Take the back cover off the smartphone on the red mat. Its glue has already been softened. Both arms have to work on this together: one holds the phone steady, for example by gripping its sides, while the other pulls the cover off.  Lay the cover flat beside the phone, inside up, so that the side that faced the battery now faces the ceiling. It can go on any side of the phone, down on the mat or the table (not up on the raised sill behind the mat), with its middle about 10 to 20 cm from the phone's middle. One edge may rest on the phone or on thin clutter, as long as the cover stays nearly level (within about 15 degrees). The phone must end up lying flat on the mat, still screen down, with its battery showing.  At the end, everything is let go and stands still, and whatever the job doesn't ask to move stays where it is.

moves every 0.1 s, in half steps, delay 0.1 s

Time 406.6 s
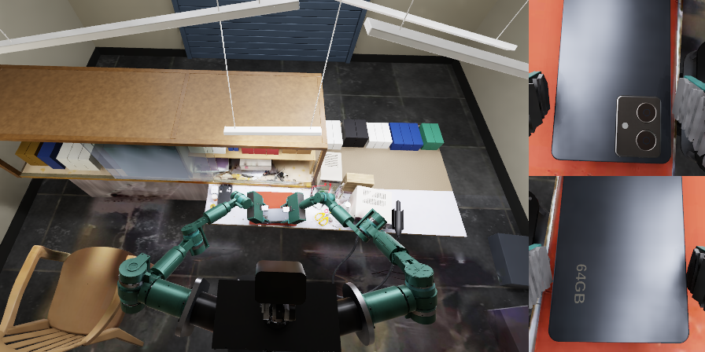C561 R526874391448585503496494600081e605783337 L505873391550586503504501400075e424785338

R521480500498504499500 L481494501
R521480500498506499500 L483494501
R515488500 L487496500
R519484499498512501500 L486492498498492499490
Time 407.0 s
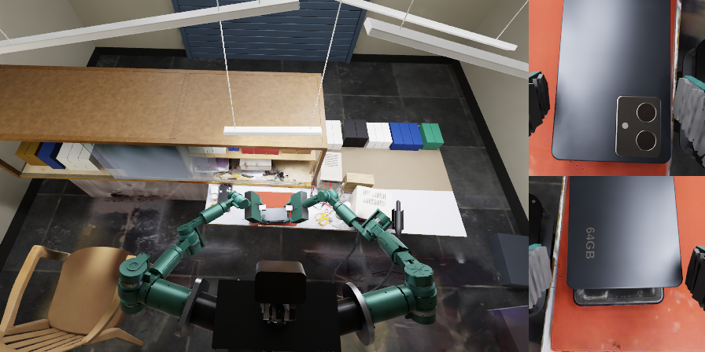C561 R530870391448586503500496600081e612784337 L502871391550587503505501400075e419786338

R524472503493524504500 L486482492496486499490
R527474502491528503500 L489480488495478496490
R520476502493530504500 L497480489493470496490
R520478502492530506500 L502482488491468495490
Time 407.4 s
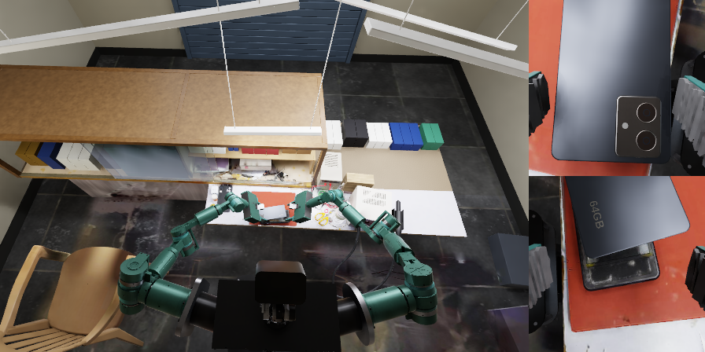C561 R534865391447584508520503598081e622786335 L500866390551586509523496403075e411790336

R521478500490532505500 L504480487491468495490
R521476500491532503500 L502480486491466495490
R520476502493530504500 L502480486491466495490
R520478504492530506500e525514480 L504480487493466496490
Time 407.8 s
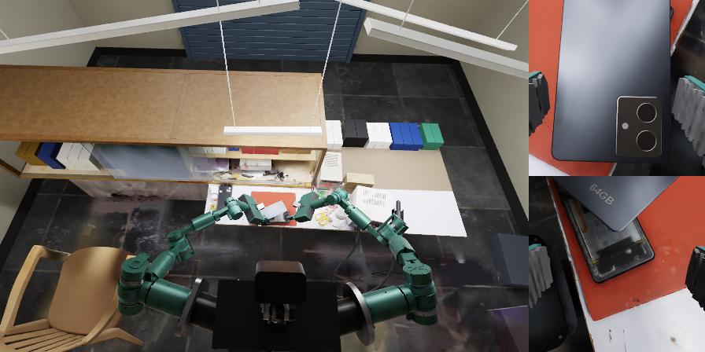C561 R538860391447583515543512590081e629788332 L501861388551584516547487413075e408794332

R520478502490532505500e521516479 L505480485493466496490
R519478499490532505500 L505480485491468495490
R516476501492530506500 L506480487491468495490
R506478502490524512500 L506480487491468495490
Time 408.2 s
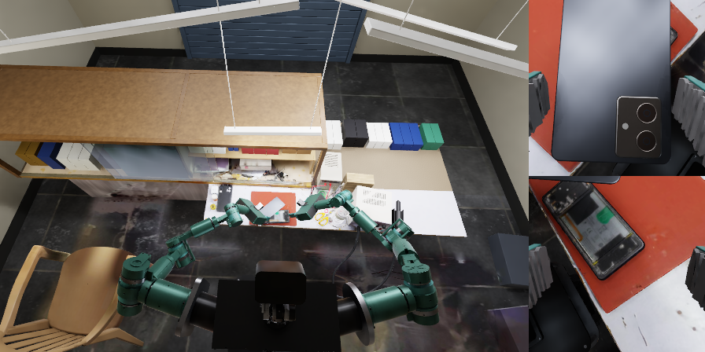C561 R542855391447582521562520576081e634791328 L501857386549584524568481430075e407798326

R498480501490520518500 L507480485492468493490
R488482498491520524500 L506482487492474485490
R482482499492518527500 L508484488492482479490
R480484498493516529500 L507486490490486472490
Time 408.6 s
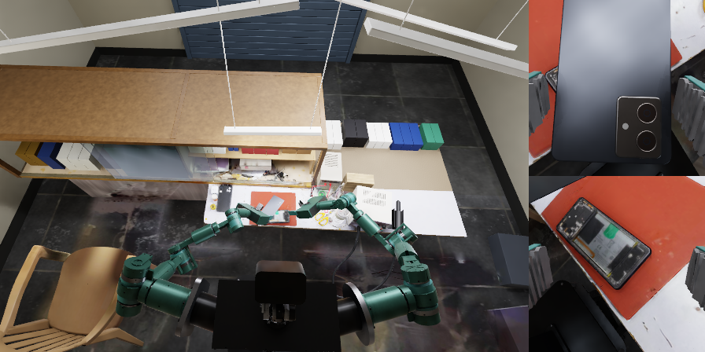C561 R540851391438575523567536565081e636793324 L504852383553580528578468446075e407802320

R482482499493516529500 L509488490491488468490
R482484499491516529500 L507490490491490466490e477524453
R479482500491516529500 L509488490494490465490
R478482497491516531500 L509488490491490466490
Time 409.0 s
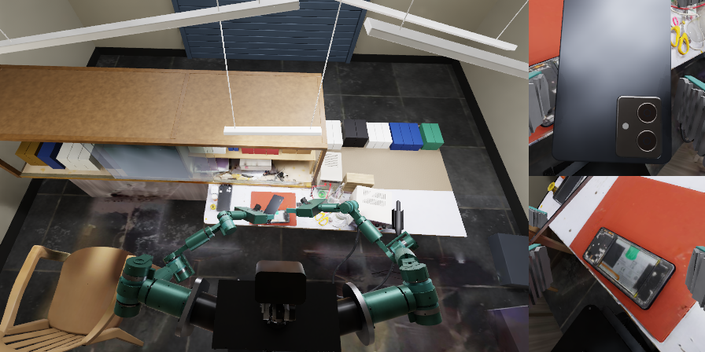C561 R536847391426561528565554554081e637798316 L506848382569566530571445455075e403806312

R480482498493516531500e482530455 L509490490491490466490
R480482498491516529500 L509488492492490464490
R477482499491516529500 L507490490491490466490
R479482502493516531500 L507488492491490466490
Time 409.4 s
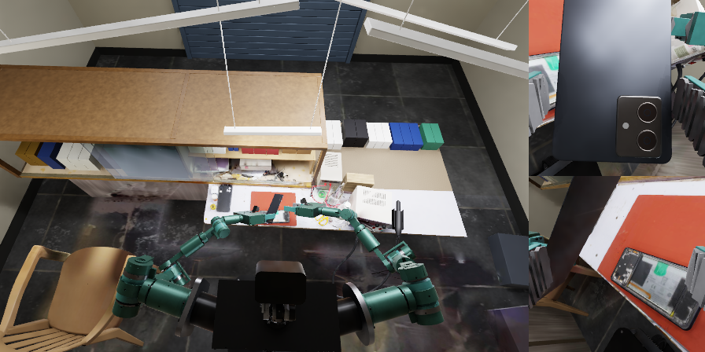C561 R532843392418546534557570544081e633804308 L508845380582548532557426463075e399808305

R480484498491516531500 L509488492491490466490
R480482498491516531500 L508488494491490466490
R479480500491516529500 L509488492492490464490
R479482500491516529500 L507488492490488464490
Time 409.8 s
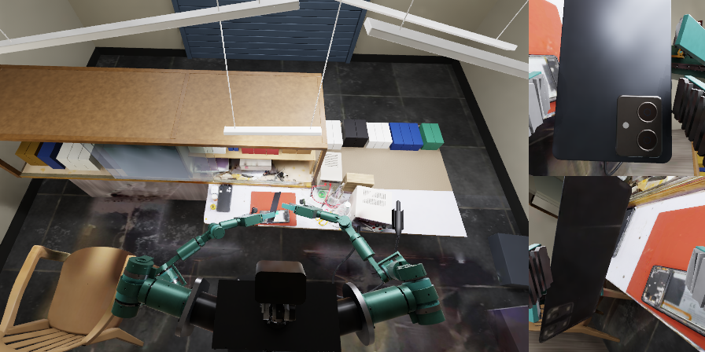C561 R528839392414529541544583533081e625808299 L510842379589526536538412470075e397809300

R479482500491516531500 L506486494490488465490
R480482498491516531500 L511484493490490464490
R480480498491516531500 L514484489488490463490
R481482501491516529500 L512484489490490464490
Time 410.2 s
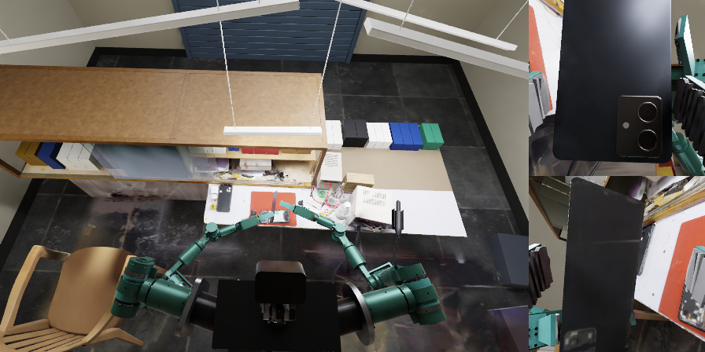C561 R524835392415513550528593524081e614811291 L510840379590507542517404479075e404811293

R483484501492514527500 L509484490493490467490
R488488498494510519500 L508488494493494475490
R492492500497506511500 L505492497496496484490
R496496501498502506500 L502494499498498493490
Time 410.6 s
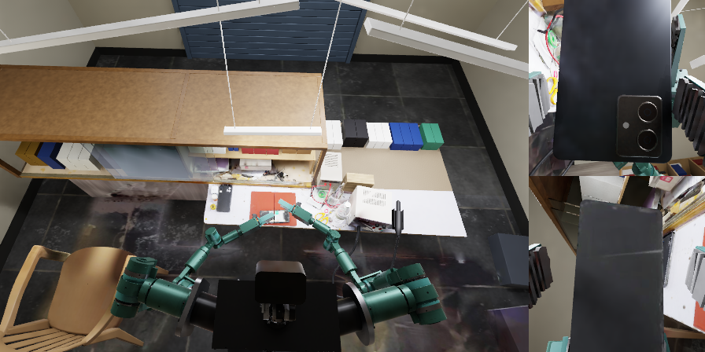C561 R521833392418503557516597518081e606811286 L511838377588492547500401483075e414812288

L502498499
hold
hold
hold
